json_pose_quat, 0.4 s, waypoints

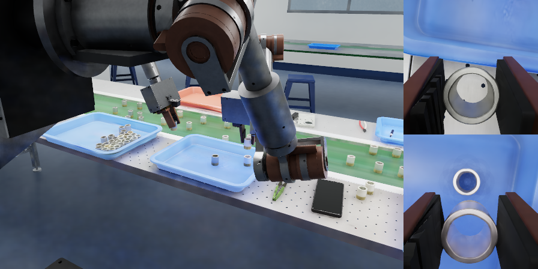R 466 -304 103, 26 4 -97, 12 -99 -1, 24. L 476 -22 98, 5 -42 -91, -99 -13 1, 24. Camera -392 -647 478, 80 47 -37, 51 -86 0
{"right": {"position": [0.466, -0.304, 0.103], "rotation": [0.011, -0.990, -0.058, -0.131], "gripper": 0.024}, "left": {"position": [0.476, -0.022, 0.098], "rotation": [0.144, 0.734, -0.644, 0.159], "gripper": 0.024}}

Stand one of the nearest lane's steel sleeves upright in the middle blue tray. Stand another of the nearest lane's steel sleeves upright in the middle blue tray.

{"right": {"position": [0.394, -0.298, 0.089], "rotation": [0.011, -0.990, -0.060, -0.131], "gripper": 0.013}, "left": {"position": [0.420, -0.123, 0.085], "rotation": [0.145, 0.733, -0.645, 0.161], "gripper": 0.013}}
